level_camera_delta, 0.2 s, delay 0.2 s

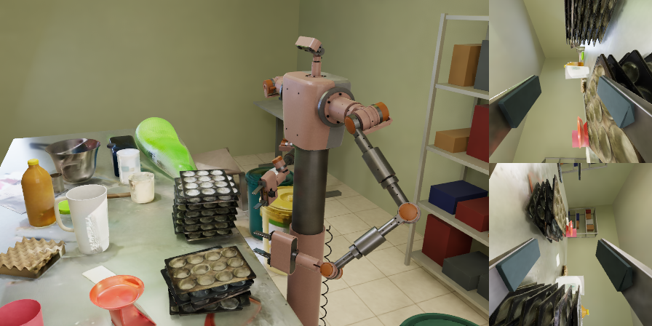R 51 812 1743, -51 10 -85, -12 -99 -5, 65. L 48 830 1411, -79 -1 61, -2 100 0, 66. Camera 1035, 0 34 94, 100 0 0

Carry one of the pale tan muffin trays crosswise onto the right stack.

R467515386501495495508 L518517407498498499509
